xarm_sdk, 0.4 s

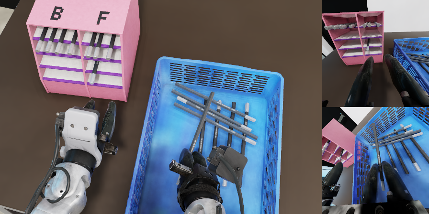R 320 23 73, 77 32 -55, 4 -89 -46, 7. L 348 195 104, 97 10 -24, 11 -99 3, 23. Camera 77 0 730, 43 14 -89, 30 -95 0
right.set_servo_cartesian([320.1, 22.6, 73.5, -140.0, -44.2, -27.7])
right.set_gripper_position(83)
left.set_servo_cartesian([348.3, 195.1, 103.7, 173.7, -76.2, 12.6])
left.set_gripper_position(275)

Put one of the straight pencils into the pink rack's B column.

right.set_servo_cartesian([325.5, 13.5, 106.0, -130.0, -37.4, -36.8])
right.set_gripper_position(0)
left.set_servo_cartesian([317.9, 136.3, 121.7, 153.5, -77.6, 24.1])
left.set_gripper_position(286)
